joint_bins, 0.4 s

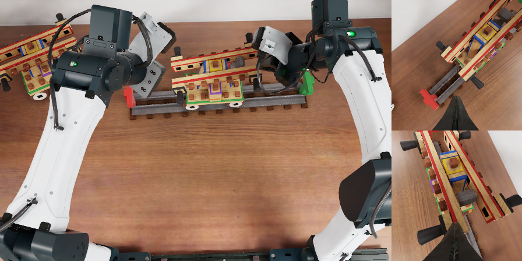R joints 3 108 102 -60 -35 -64, 433 -130 245, 31 60 -74, 94 -32 14, 0. L joints -15 95 99 -58 11 24, 402 113 298, 51 -34 -79, -64 -77 -8, 0. Camera 31 29 898, 35 0 -94, -3 -100 -1

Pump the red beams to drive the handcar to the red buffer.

132 128 125 133 130 133 0 128 128 128 128 128 128 0
